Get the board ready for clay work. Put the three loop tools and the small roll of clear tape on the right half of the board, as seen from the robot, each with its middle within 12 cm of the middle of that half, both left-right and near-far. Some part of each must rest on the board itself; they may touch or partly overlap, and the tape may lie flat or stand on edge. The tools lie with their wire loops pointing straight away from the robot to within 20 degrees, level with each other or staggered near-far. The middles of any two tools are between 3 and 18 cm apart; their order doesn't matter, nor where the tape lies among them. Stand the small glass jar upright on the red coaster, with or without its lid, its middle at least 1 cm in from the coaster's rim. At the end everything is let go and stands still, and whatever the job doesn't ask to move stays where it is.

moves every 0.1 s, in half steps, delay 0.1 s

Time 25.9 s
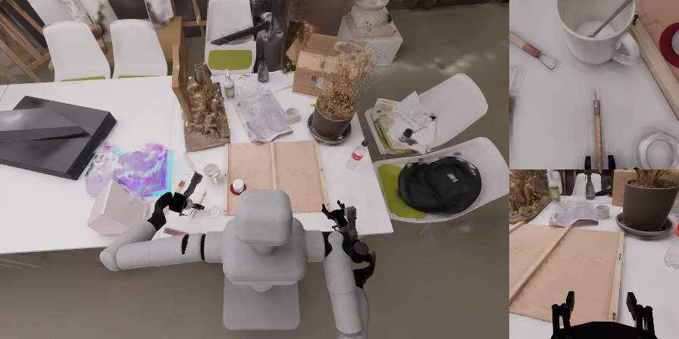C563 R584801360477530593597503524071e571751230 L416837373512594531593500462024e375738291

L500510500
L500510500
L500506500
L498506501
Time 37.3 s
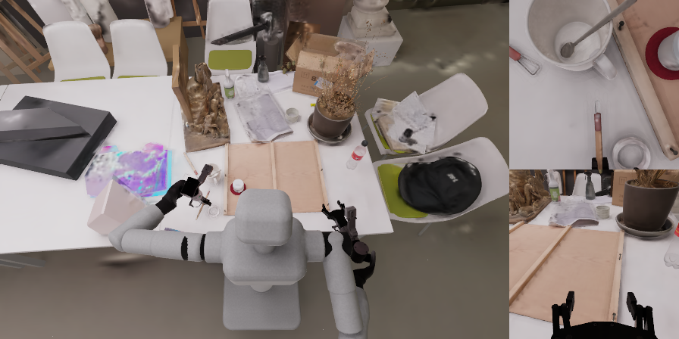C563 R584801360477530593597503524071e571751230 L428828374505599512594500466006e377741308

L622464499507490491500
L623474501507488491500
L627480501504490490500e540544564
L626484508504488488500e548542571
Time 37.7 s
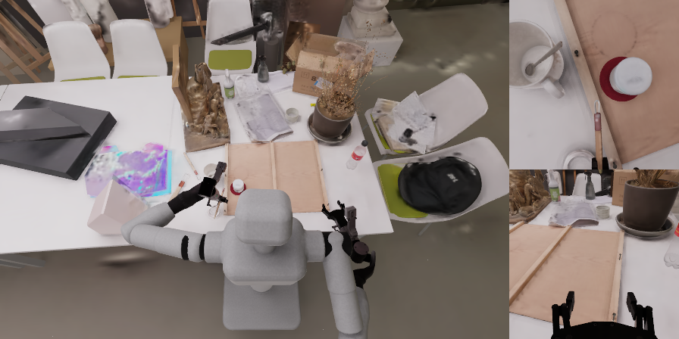C563 R584801360477530593597503524071e571751230 L452822374509598518597496475006e382750317

L624488513504488490500
L624494515503488490500
L624498515500488489500
L620500521498488490500
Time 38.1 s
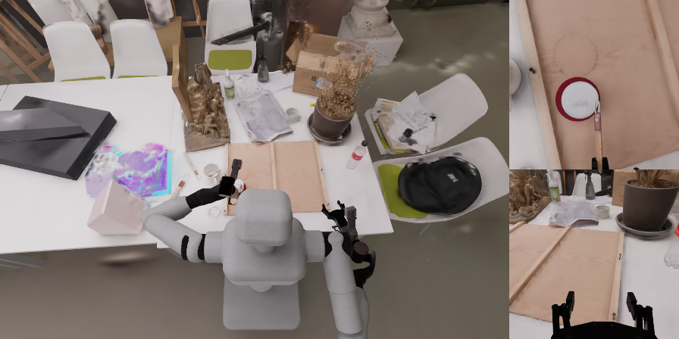C563 R584801360477530593597503524071e571751230 L476820377514597521598489484006e394758331

L618504526496488491500
L618508531496490491500
L618510531494492491500
L617514533493494492500e597502554
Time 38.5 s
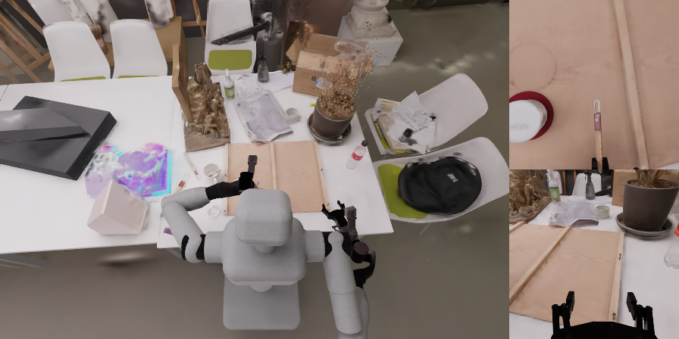C563 R584801360477530593597503524071e571751230 L500821383519596520598482493006e411761345

L617518533490494491500e599496549
L611522542493496494500
L611526542491496495500
L602530541493498494500
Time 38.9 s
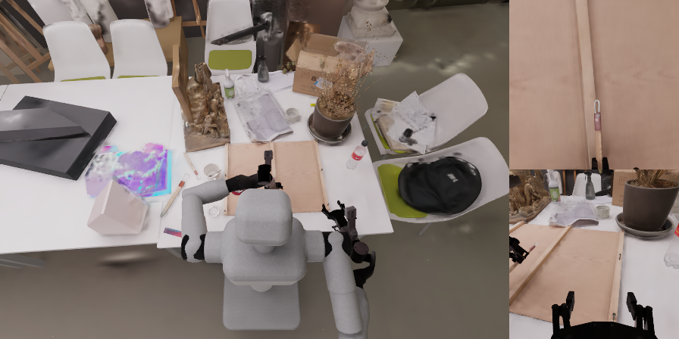C563 R584801360477530593597503524071e571751230 L523824391524596516597476498006e432761354

L595532540494498496500
L574538535
L561538529e587502491
L533540519e557508486
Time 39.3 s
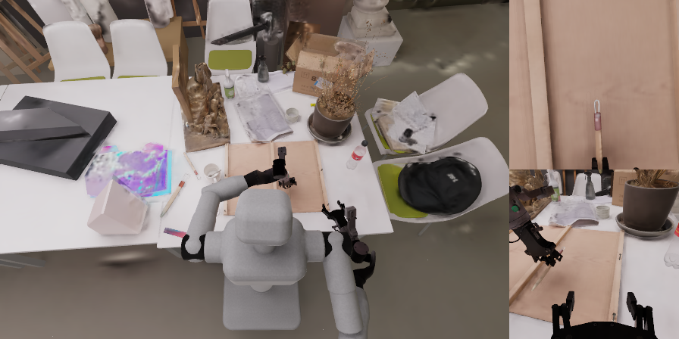C563 R584801360477530593597503524071e571751230 L542831400526595514596474499006e452761355

L521540505
L504532500
L499524498
L499514498
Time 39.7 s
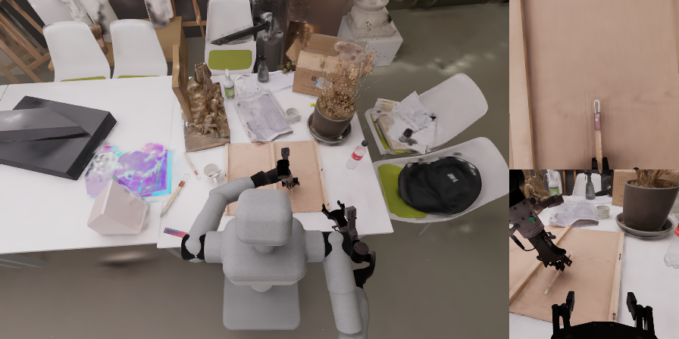C563 R584801360477530593597503524071e571751230 L545837401527595513596473499006e458762354

L499508498
L499504496
L499504496
L499504498
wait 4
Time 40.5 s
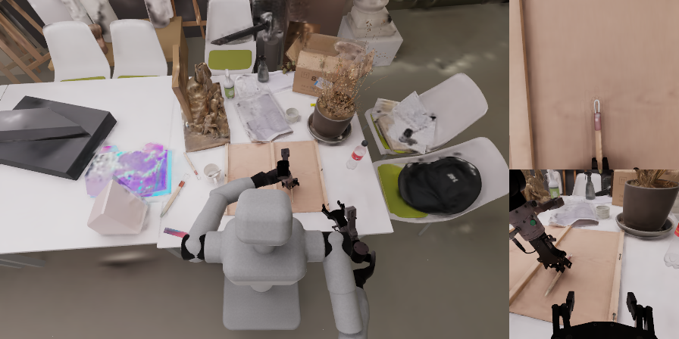C563 R584801360477530593597503524071e571751230 L545838400526596513596473499006e459762354

hold
L500500500499500498514
L500500500499500498513
L498500501500500500510
hold
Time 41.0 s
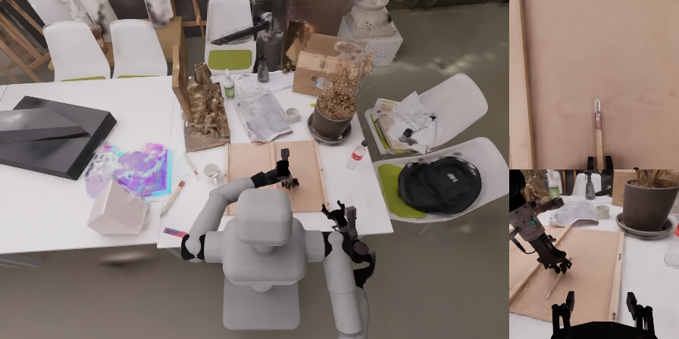C563 R584801360477530593597503524071e571751230 L545838400527596513596473499018e458762354

hold
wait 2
L490476497
L480454497
L445448492503504501500
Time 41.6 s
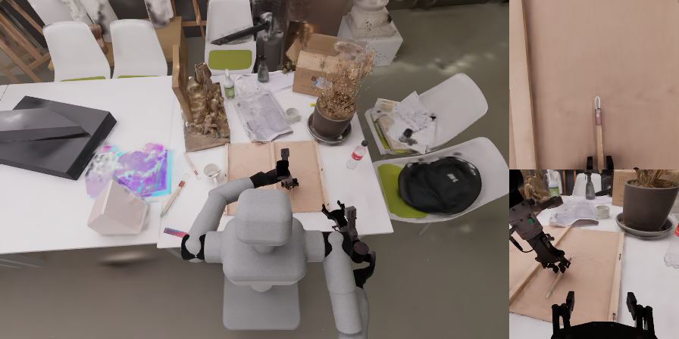C563 R584801360477530593597503524071e571751230 L544836399526596512596474499019e455762354

L413454481507506502500
L386468472512510504509
L378478463517516504509
L376488459521520505507
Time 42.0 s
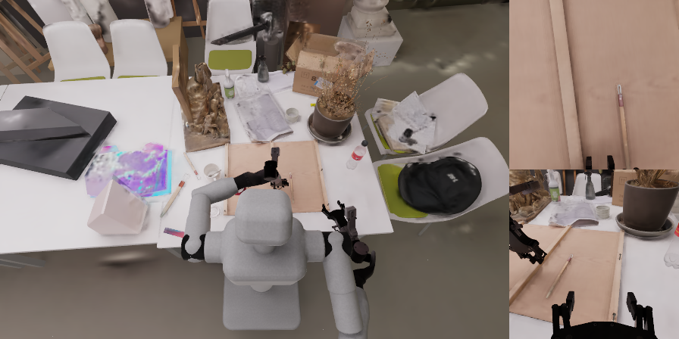C563 R584801360477530593597503524071e571751230 L526827395526595517597476491024e436762353

L377492456522522506500
L380496453524524506500
L380496453526526505500
L381500448525524503500
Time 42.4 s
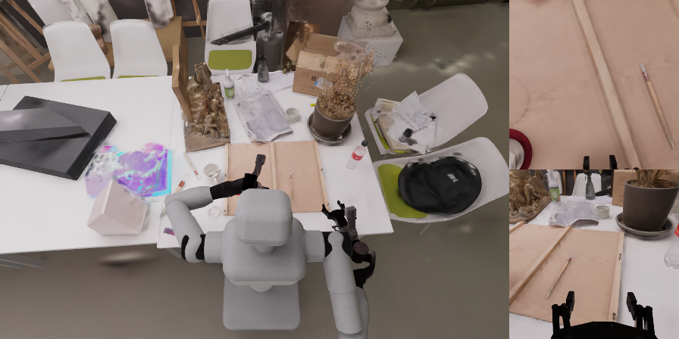C563 R584801360477530593597503524071e571751230 L502824388526592530594482471028e409759344

L381502448527524502500
L379506445525524503500
L378508441522522502500
L376510442522518500500e416416365
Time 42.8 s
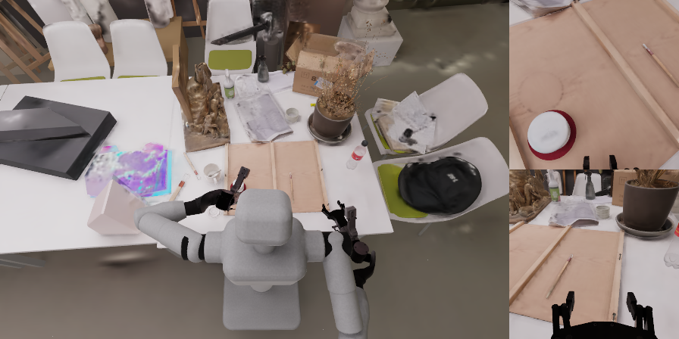C563 R584801360477530593597503524071e571751230 L480824379533584543587491451028e386749325

L375512440522516500500e436404366
L379518438515512500500
L386522440511510500500
L405526452504506500500
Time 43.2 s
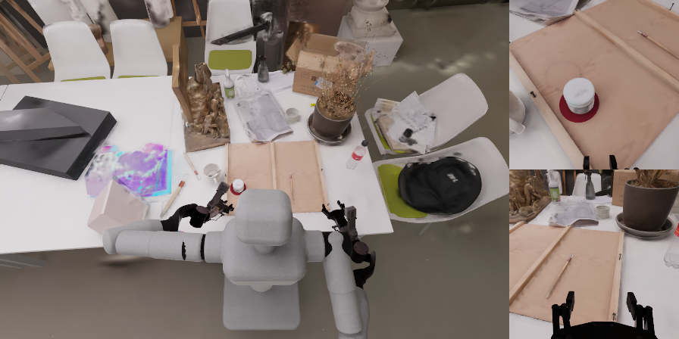C563 R584801360477530593597503524071e571751230 L457825369541575552580498440028e374732302

L420532461501502502500
L453532478
L473536487
L493522494
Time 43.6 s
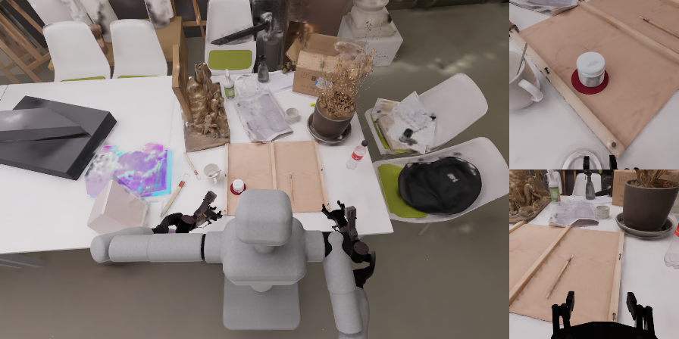C563 R584801360477530593597503524071e571751230 L445830363541575552579500438028e373723296

L499508496
hold
hold
L500522500
L503544501503500501500
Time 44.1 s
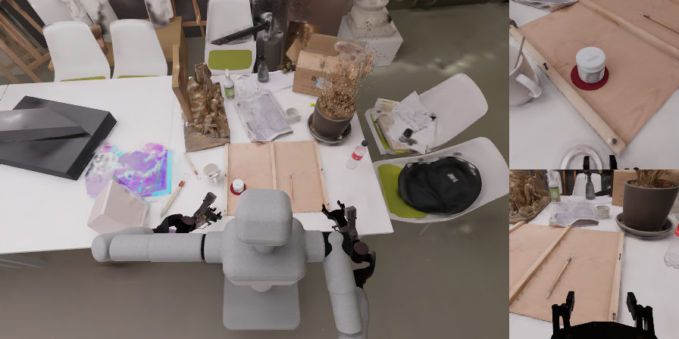C563 R584801360477530593597503524071e571751230 L444832363541575552579500438028e373725296

L501544497
L500530496
L497516499500498500484
L500510500500498500484
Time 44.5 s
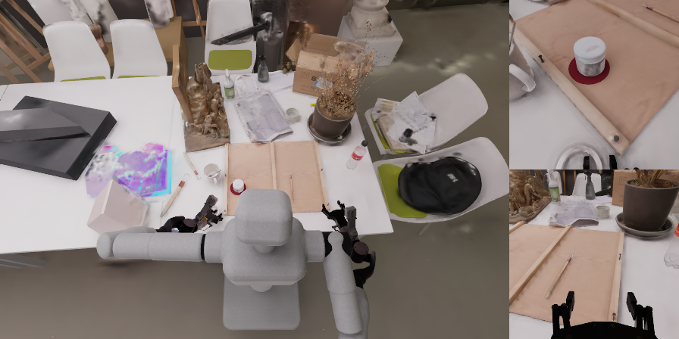C563 R584801360477530593597503524071e571751230 L444839363541574553579501438026e373730299

L499506498500500500483
L499502498499500498491
hold
hold
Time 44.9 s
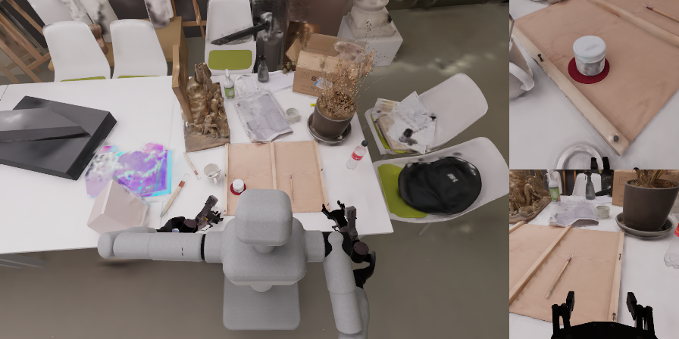C563 R584801360477530593597503524071e571751230 L445840363541574553579500438008e373730300

L496502501
hold
L500490500
L500480500
L503484501
L501492504
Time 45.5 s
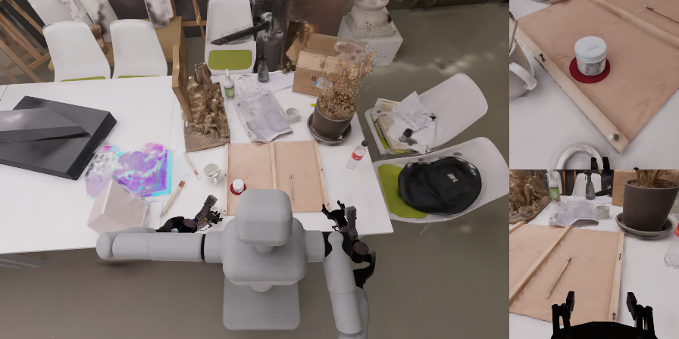C563 R584801360477530593597503524071e571751230 L444838362541574553579500439008e373729299

L503496501
L501496502
L503498501
L503498503
L503498501
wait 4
L503478501
L507458502
L542448513501504502500
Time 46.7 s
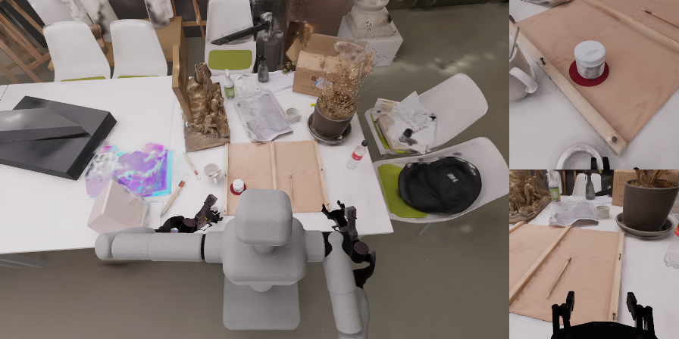C563 R584801360477530593597503524071e571751230 L445835362541574553579500439008e373728298

L575450522501508502500
L613456530501514497500
L629466533501518497500
L639476535501522497500
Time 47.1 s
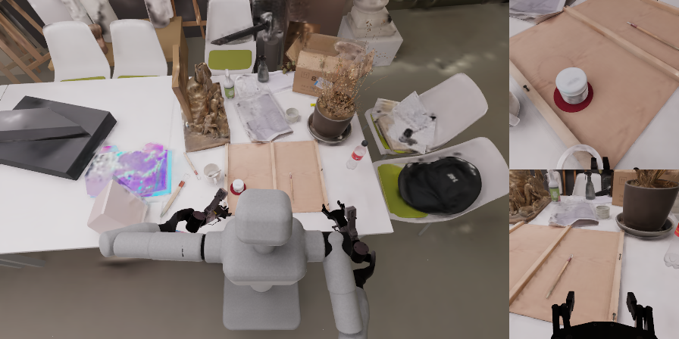C563 R584801360477530593597503524071e571751230 L460827366543575549575500434008e374732302

L638482533501526497500
L633488536502528499500e553598574
L631492536502526499500e565596571
L634498533501524497500
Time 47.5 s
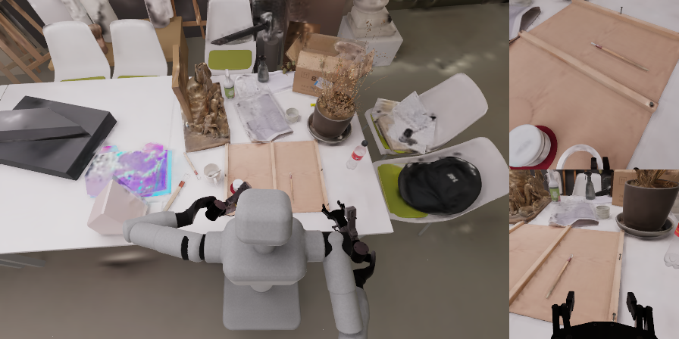C563 R584801360477530593597503524071e571751230 L490824373553575539560500420008e385751320

L635500530501526497500
L634500533502526499500
L631504532502524499500
L633508531502522499500e613546563
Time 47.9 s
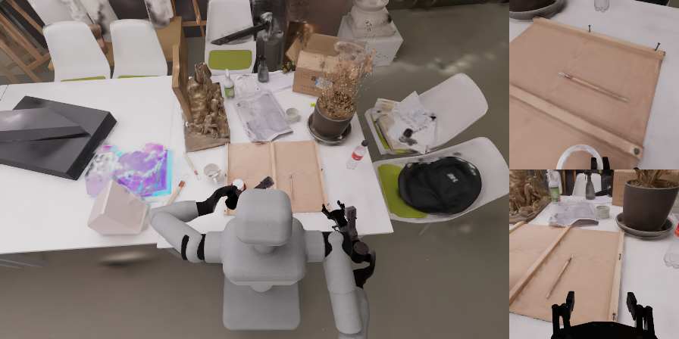C563 R584801360477530593597503524071e571751230 L514824378559575531546500411008e400763334

L633510531501520502500e621538555
L636512528500516500500
L637512531502516499500
L634520529500514500500
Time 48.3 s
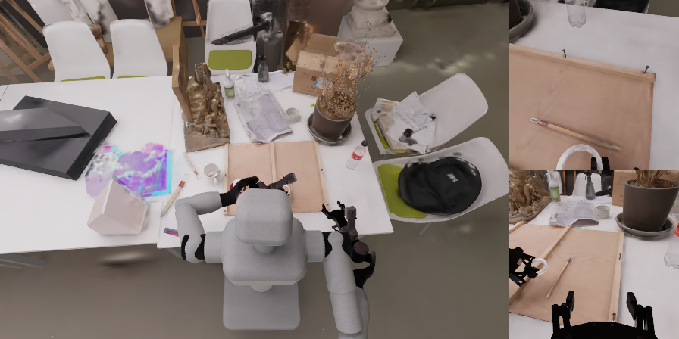C563 R584801360477530593597503524071e571751230 L541826384563574522533500406008e424769345

L630520530500510500500e636500523
L613526524501508502500e624500509
L600528518
L564534515
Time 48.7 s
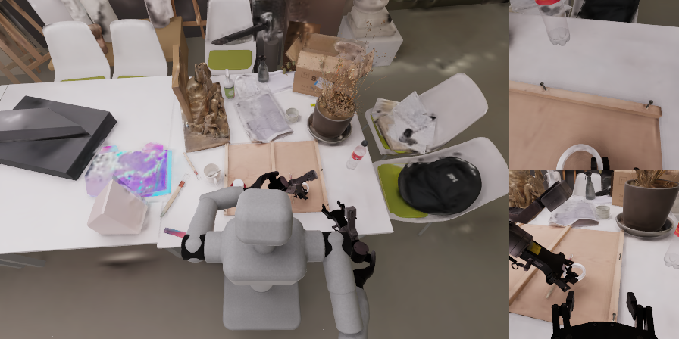C563 R584801360477530593597503524071e571751230 L565831388564574518526500404008e448768350

L538540509
L512536504
L502528499
L498514501
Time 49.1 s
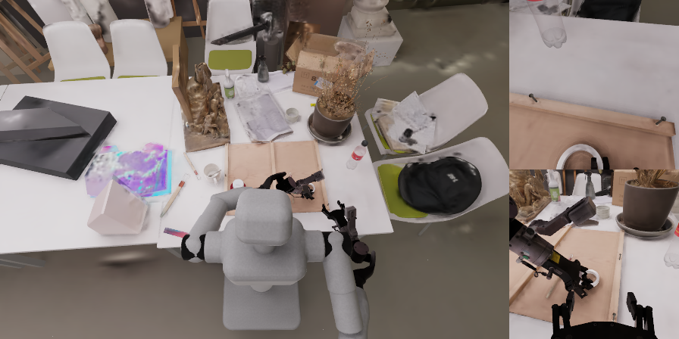C563 R584801360477530593597503524071e571751230 L572836390564574518526500404008e459768349

L498508501
hold
hold
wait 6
L500500500500500500513
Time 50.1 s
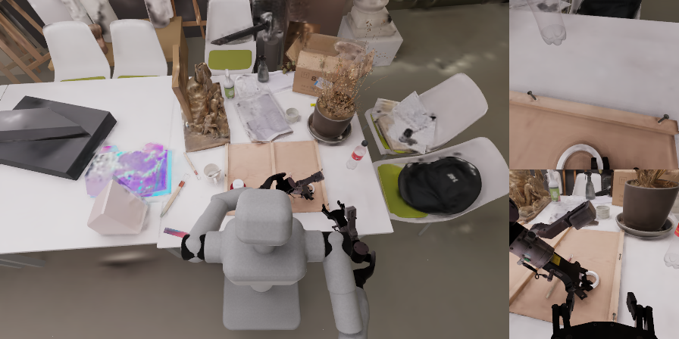C563 R584801360477530593597503524071e571751230 L572838390564575518526500404008e459768349

L500500500500500500513
L500500500500500500510
hold
hold
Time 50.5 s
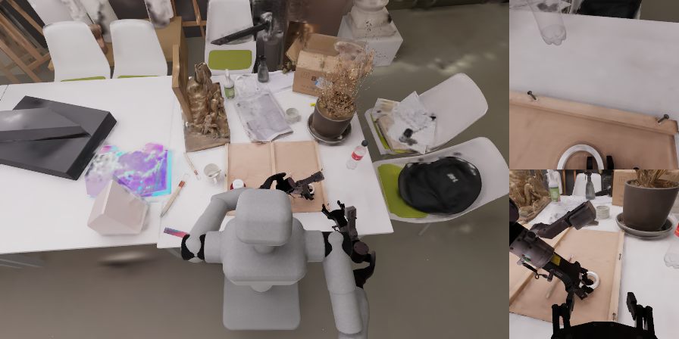C563 R584801360477530593597503524071e571751230 L572838390564575518526500404020e459768349

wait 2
L497476499
L493452498
L454442497
L414446495
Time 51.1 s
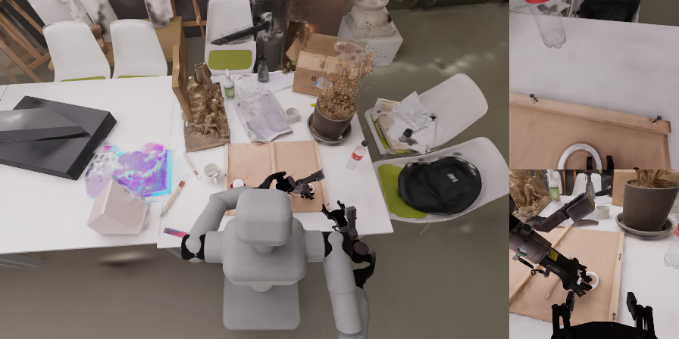C563 R584801360477530593597503524071e571751230 L570833389564575517526500403020e454768350

L378462497500496500527
L368466492501492502527
L361476491498490505518e378512463
L364478489497488503500e385508453
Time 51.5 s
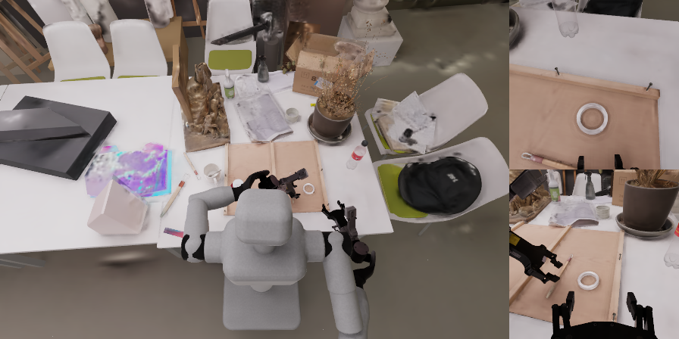C563 R584801360477530593597503524071e571751230 L547825388562576520529501404044e432768348

L365482491497486503500
L363486492496484506500
L362488495497482508500
L362490495497482508500
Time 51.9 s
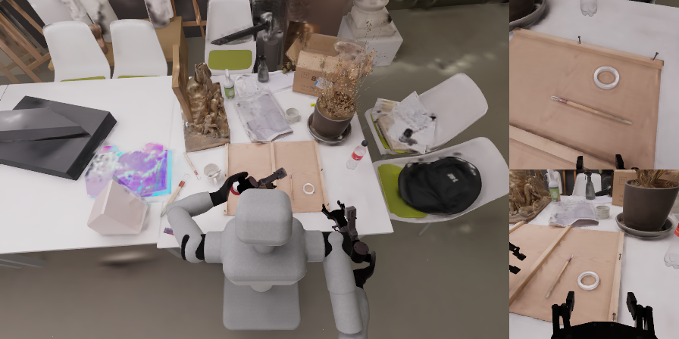C563 R584801360477530593597503524071e571751230 L520822386557578524539500408046e410767339

L362494495495480509500
L363494496495478509500
L363496496496478510500
L364496498496476510500
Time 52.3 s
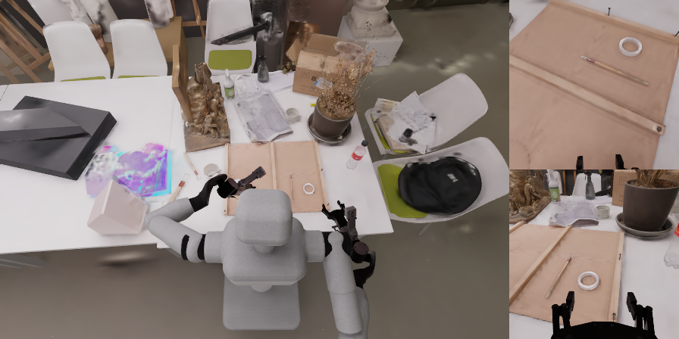C563 R584801360477530593597503524071e571751230 L493821385549582528551499414046e393760327

L366496497495476509500
L366498497495474509500
L366500497493474509500e455444436
L366500499493474509500
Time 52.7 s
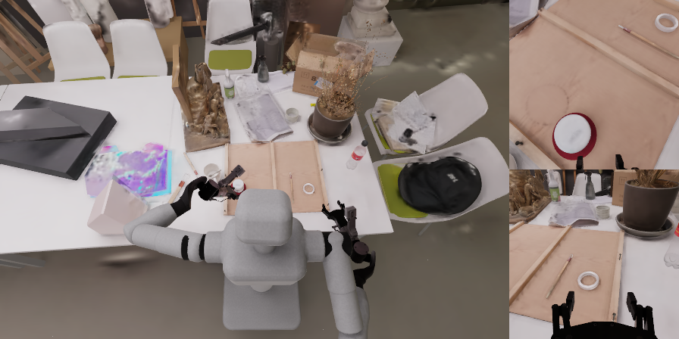C563 R584801360477530593597503524071e571751230 L466821385539586532566499425046e381749314

L366500499493474509500
L364502500493474509500
L361506502493474509500
L361506502490476508500
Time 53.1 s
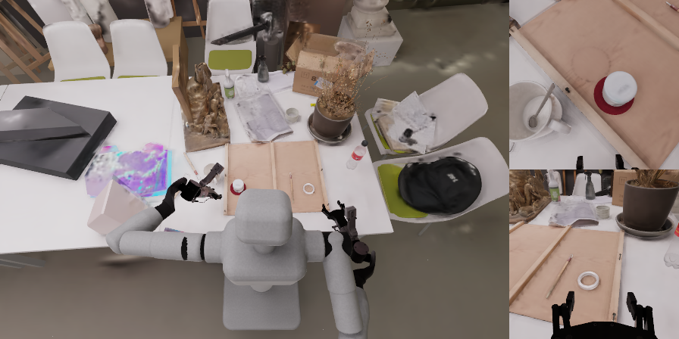C563 R584801360477530593597503524071e571751230 L440822384528590534578499437046e375737304

L361508502492476507500
L360506506494476507500
L359512502492480507500
L359514502493482505500
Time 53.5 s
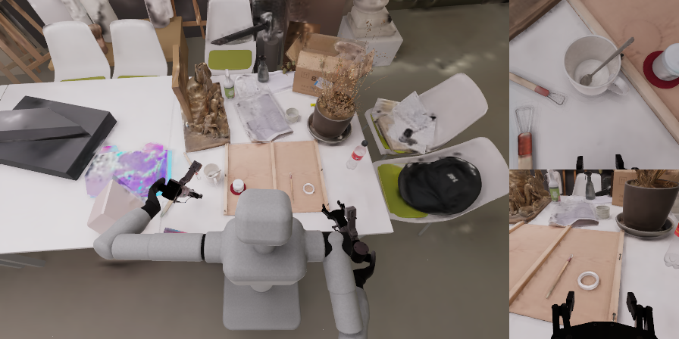C563 R584801360477530593597503524071e571751230 L413823385519593532587499450046e373727299

L368518503495484504500
L375520505495488504500
L402524502497492503500
L422528505
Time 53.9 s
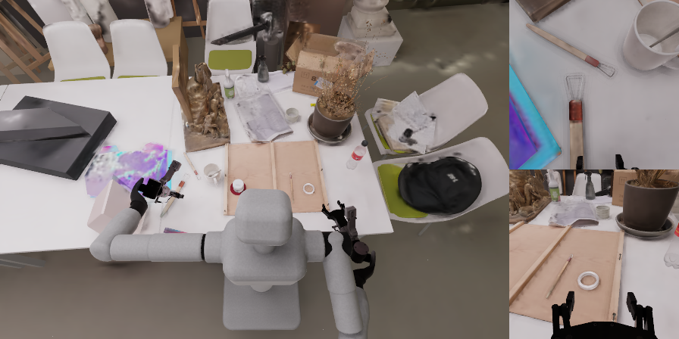C563 R584801360477530593597503524071e571751230 L388827386514594530591500458046e373725298

L458530502
L478530500
L496518500
L497506499
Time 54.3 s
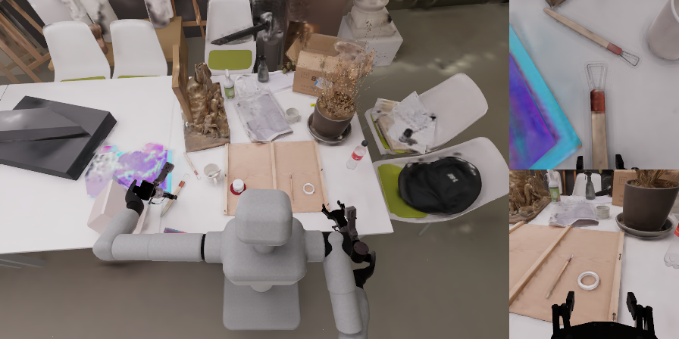C563 R584801360477530593597503524071e571751230 L380832386513594530591500459046e373728299

hold
hold
L502518499
L504538499500502500500
L505540496
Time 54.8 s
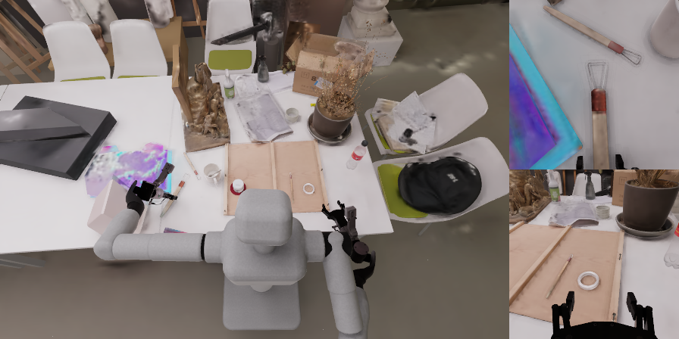C563 R584801360477530593597503524071e571751230 L380835386513594531591501459046e373729300

L502528499
L500512500500500500466
L502504499500500500466
L500500500500500500476
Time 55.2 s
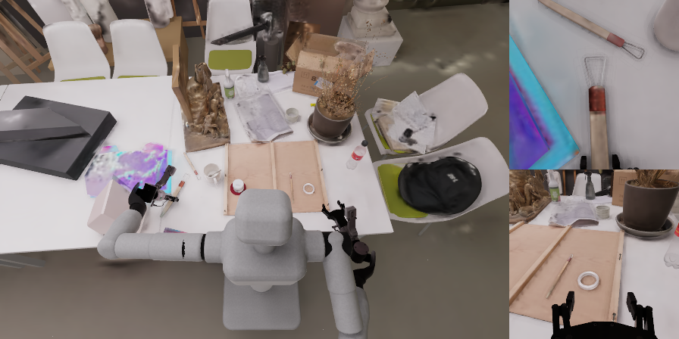C563 R584801360477530593597503524071e571751230 L380839386514594530591500458027e374732301

L500500500500500500493
L502500499500500500494
L500500500500500500494
L502492499500500500504
L502486499
L500488500
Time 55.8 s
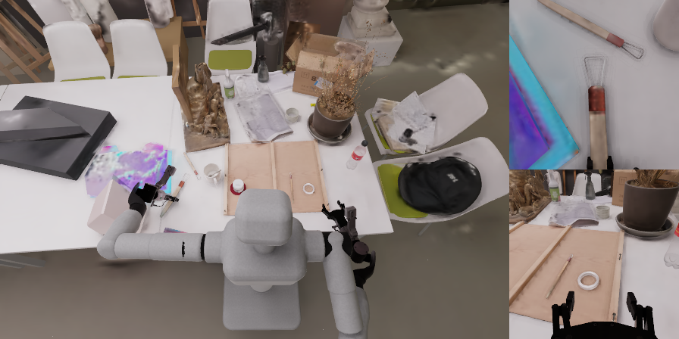C563 R584801360477530593597503524071e571751230 L381839386513594530591500458018e373732301

L499494503
L501496502
L501496502
L501496502
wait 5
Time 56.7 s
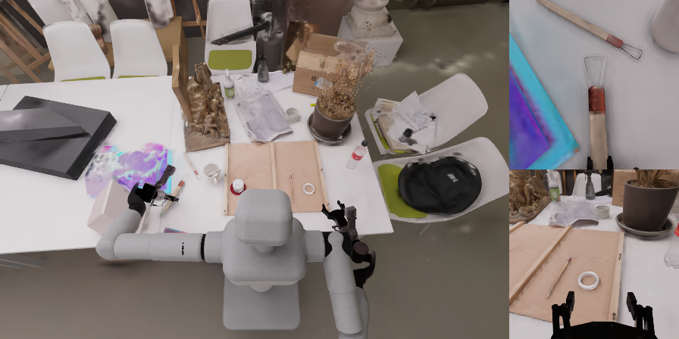C563 R584801360477530593597503524071e571751230 L381838386513594530591500458018e373730300

L503480503
L507458506
L530430510
L550414508501498497500
L585412507503496497500
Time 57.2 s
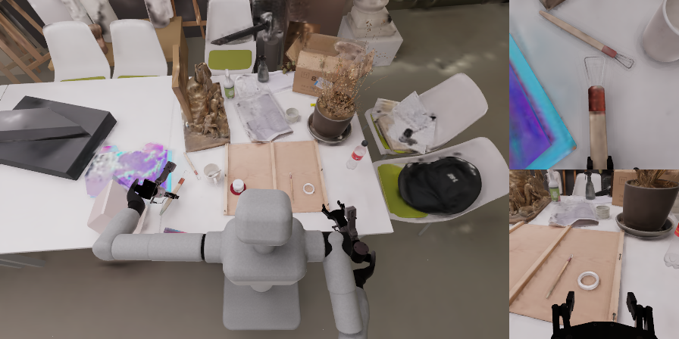C563 R584801360477530593597503524071e571751230 L385828386514595530591499460018e373726298

L604418506503494497500
L626432502502494495500
L626440504502492495500
L635452504503490492500
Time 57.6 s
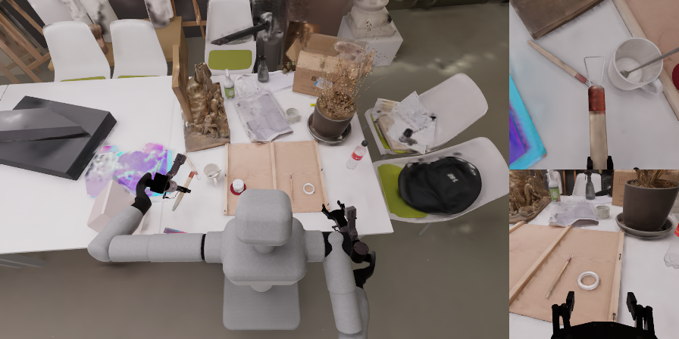C563 R584801360477530593597503524071e571751230 L405813387514594531594497466018e373723297

L639460507503490492500
L641470504503490492500
L642472506505488491500
L645478507504488490500e533604567
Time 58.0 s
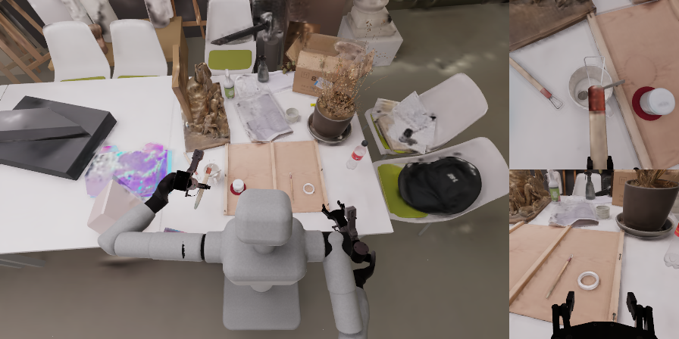C563 R584801360477530593597503524071e571751230 L432806388514593534597494476018e375733304

L647482506502490488500e548610578
L650490505501488487500
L649494507500488489500
L652500504497492488500
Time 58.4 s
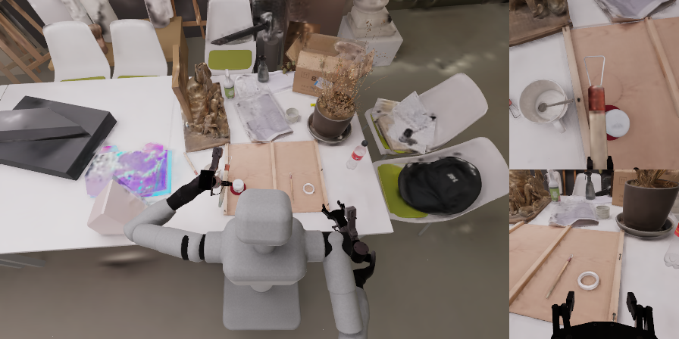C563 R584801360477530593597503524071e571751230 L459803390516591538598488487018e384751320

L651504507497492488500e568490617
L640508511499492492500
L639510514500494494500
L640518511497496493500
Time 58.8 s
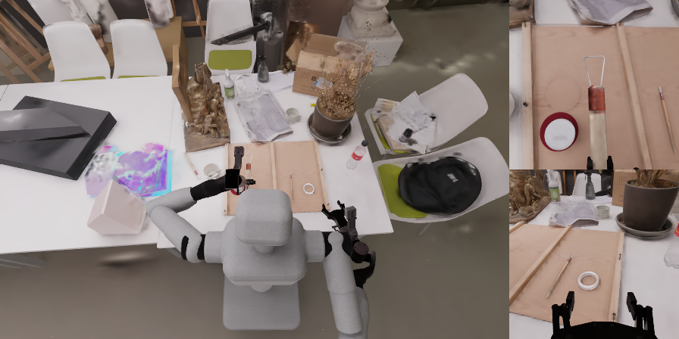C563 R584801360477530593597503524071e571751230 L488804391521591537598480494018e400755340

L638522512497498493500
L638530512495498493500e615512556
L638534512495498493500e617508546
L634542513496498495500
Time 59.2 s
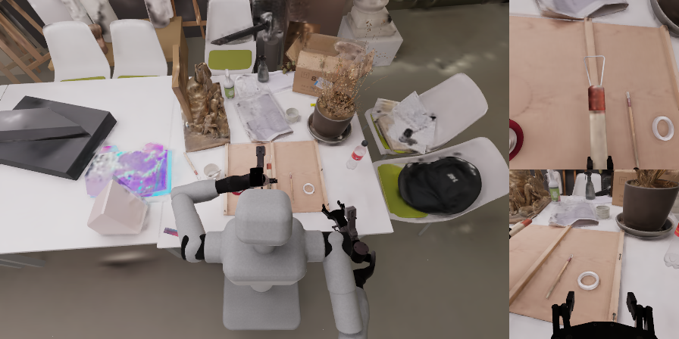C563 R584801360477530593597503524071e571751230 L520809394526590535596474497018e425757354

L633548514496498495500
L627560510
L620568510497498497500
L595576507
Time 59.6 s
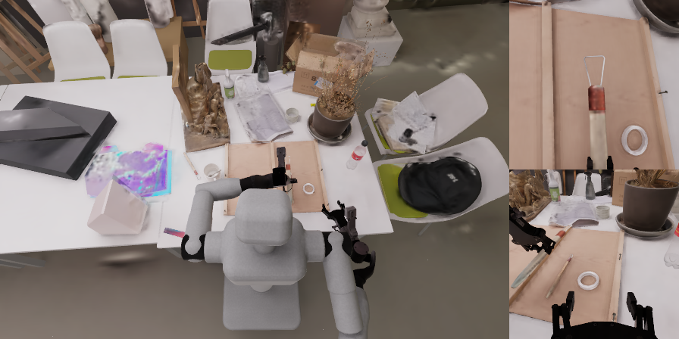C563 R584801360477530593597503524071e571751230 L542818397528590533596471498018e445759357

L571578506
L538572502
L517562500
L503544501
